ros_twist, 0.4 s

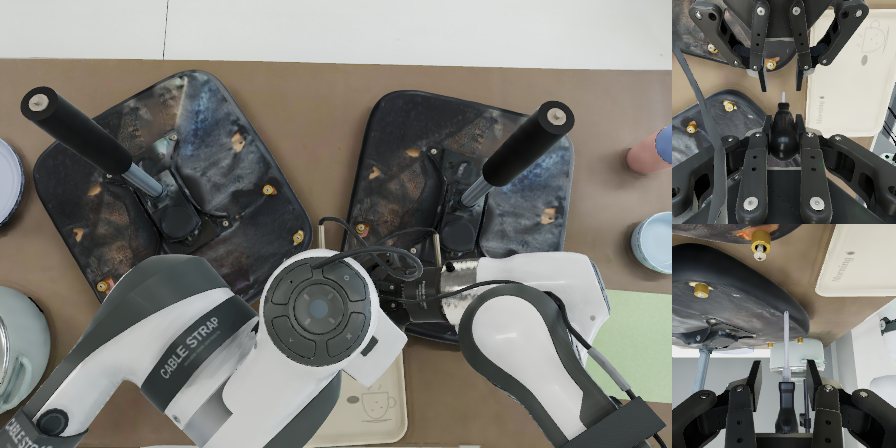R 438 -12 189, -6 82 -57, -100 -7 1, 40. L 433 21 254, -1 0 -100, -100 -6 1, 26. Camera 450 15 874, 15 -1 -99, 1 -100 1

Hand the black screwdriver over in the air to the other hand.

right_twist: {linear: {x: 0.000, y: -0.002, z: 0.001}, angular: {x: 0.00, y: 0.00, z: 0.00}}
right_gripper: {position: 0.040}
left_twist: {linear: {x: -0.001, y: 0.000, z: 0.000}, angular: {x: 0.00, y: 0.00, z: 0.00}}
left_gripper: {position: 0.000}
